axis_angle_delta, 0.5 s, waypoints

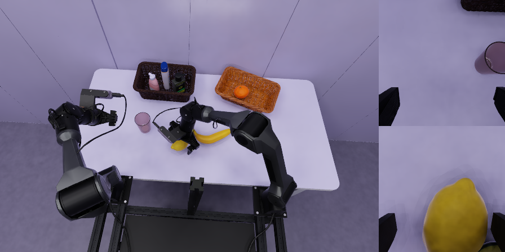R 207 58 42, -21 12 -97, 68 73 -5, 96. L 222 362 214, 49 -1 -87, -2 -100 0, 99. Camera -185 19 953, 47 1 -88, 7 -100 2

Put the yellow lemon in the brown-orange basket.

right position: 0.1 0.5 -0.8; rotation: 0.60 -0.36 -0.71 1.4; gripper: 2.6
left position: 0.0 0.0 0.0; gripper: 10.0
